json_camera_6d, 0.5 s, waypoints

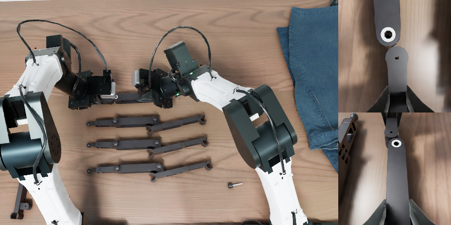R -81 -48 951, -80 23 56, -4 -94 33, 19. L -210 -36 952, 36 31 88, 3 94 -34, 13. Camera 907, -2 -34 -94
{"right": {"position": [-0.081, -0.048, 0.951], "rotation": [-0.604, -0.242, -0.759, -0.039, -0.943, 0.331], "gripper": 0.019}, "left": {"position": [-0.210, -0.036, 0.952], "rotation": [0.934, -0.147, -0.325, 0.028, 0.939, -0.344], "gripper": 0.013}}

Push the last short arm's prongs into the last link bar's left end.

{"right": {"position": [-0.080, -0.048, 0.951], "rotation": [-0.604, -0.243, -0.759, -0.039, -0.942, 0.332], "gripper": 0.011}, "left": {"position": [-0.198, -0.040, 0.959], "rotation": [0.932, -0.142, -0.332, 0.024, 0.942, -0.335], "gripper": 0.000}}
